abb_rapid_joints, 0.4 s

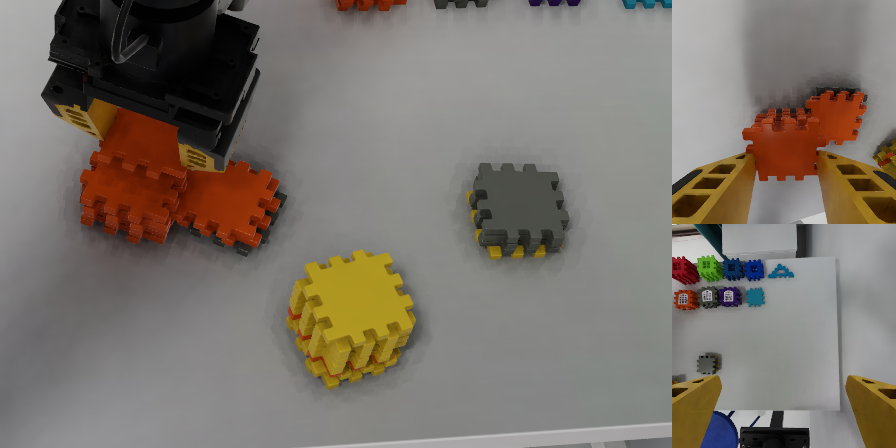R joints -12 77 98 -84 -6 -10, 276 -352 301, 46 1 -89, 0 -100 -2, 94. L joints -37 100 69 -55 1 -12, 258 114 61, 6 -5 -100, -43 -90 2, 43. Camera -247 215 721, 54 -24 -81, -15 -97 19
T_ROB_R: MoveAbsJ [-12.2,77.4,98.2,-84.3,-6.0,-10.4], vmax, fine, tool0;
T_ROB_R: g_MoveTo 94.0;
T_ROB_L: MoveAbsJ [-37.0,100.0,69.0,-54.9,0.7,-11.6], vmax, fine, tool0;
T_ROB_L: g_MoveTo 43.3;

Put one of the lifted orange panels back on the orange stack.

T_ROB_L: MoveAbsJ [-37.1,102.2,66.8,-54.8,0.6,-11.6], vmax, fine, tool0;
T_ROB_L: g_MoveTo 37.9;
